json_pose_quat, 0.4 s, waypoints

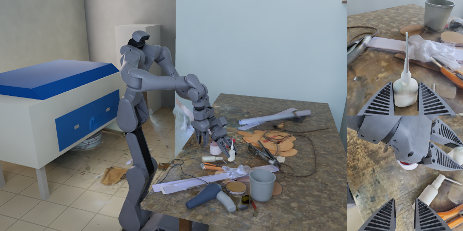R 353 -231 104, 2 27 -96, 91 -41 -10, 36. L 512 -182 44, 66 -44 -62, -56 -83 0, 46. Base. Camera 793 -1761 848, -35 87 -34, 93 37 0
{"right": {"position": [0.353, -0.231, 0.104], "rotation": [0.109, -0.836, -0.531, -0.080], "gripper": 0.036}, "left": {"position": [0.512, -0.182, 0.044], "rotation": [0.126, 0.860, -0.262, 0.419], "gripper": 0.046}, "base": [0.000, 0.000, 0.000]}

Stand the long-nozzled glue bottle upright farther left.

{"right": {"position": [0.378, -0.228, 0.097], "rotation": [0.070, -0.898, -0.431, -0.059], "gripper": 0.037}, "left": {"position": [0.514, -0.158, 0.064], "rotation": [0.126, 0.858, -0.261, 0.424], "gripper": 0.042}}
